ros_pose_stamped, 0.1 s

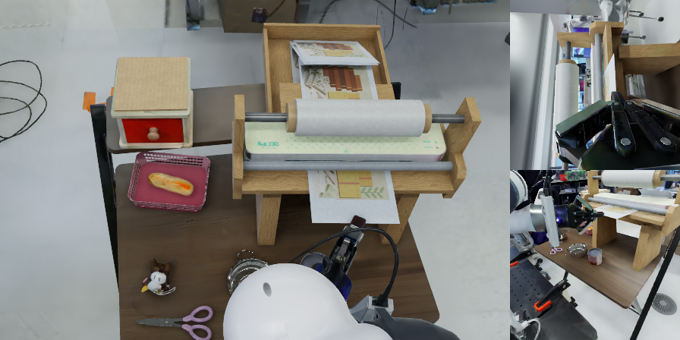R 576 -52 234, 86 -50 -7, -8 0 -100, 2. Camera 136 190 1093, 54 -7 -84, -4 -100 6
pose: {position: {x: 0.5757, y: -0.0523, z: 0.2342}, orientation: {x: -0.374, y: 0.627, z: -0.599, w: 0.329}}
gripper: {position: 0.0016}

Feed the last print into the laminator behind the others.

pose: {position: {x: 0.5777, y: -0.0540, z: 0.2342}, orientation: {x: -0.376, y: 0.628, z: -0.599, w: 0.326}}
gripper: {position: 0.0000}
